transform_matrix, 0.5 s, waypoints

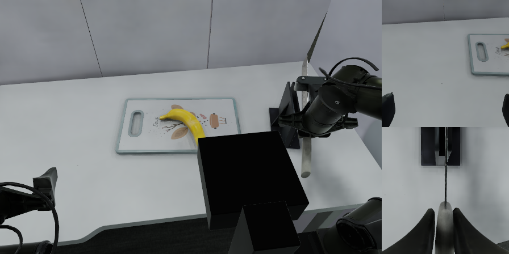R 220 -274 157, 33 -13 -93, -21 -98 7, 15. L 110 291 254, 86 -4 -50, -6 -100 -3, 100. Camera -164 37 659, 65 -7 -76, -11 -99 0
right matrix: 0.920 -0.211 0.331 0.220 -0.175 -0.975 -0.134 -0.274 0.351 0.065 -0.934 0.157; gripper: 0.015
left matrix: 0.499 -0.060 0.865 0.110 -0.056 -0.998 -0.037 0.291 0.865 -0.030 -0.501 0.254; gripper: 0.100

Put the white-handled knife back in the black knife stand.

right matrix: 0.965 -0.186 0.186 0.277 -0.181 -0.983 -0.044 -0.286 0.191 0.008 -0.982 0.167; gripper: 0.000
left matrix: 0.499 -0.060 0.865 0.110 -0.055 -0.998 -0.037 0.291 0.865 -0.030 -0.501 0.254
